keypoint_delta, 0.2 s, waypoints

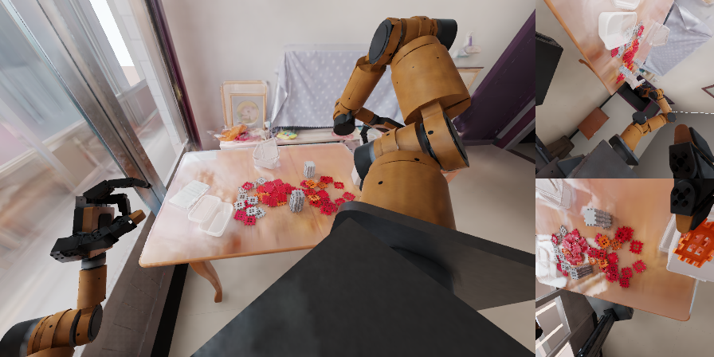R 534 474 738, -26 96 -14, -81 -13 58, 50, tips -94 -73 150, -108 -130 150, -80 -143 149, -38 -90 42, -19 -109 35. L -334 357 302, 97 -2 26, -26 -10 96, 69, tips -93 70 152, -117 143 154, -92 160 151, -37 91 42, -18 109 35. Base. Head -38 42. Camera 686, 0 66 75, 100 0 0

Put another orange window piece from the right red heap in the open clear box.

R503505499496500503504501498t500500500i500500499m500500500r500500500l500500500 L500500500501501496499500504t500500500i500500500m500500500r500500500l500500500 E500500
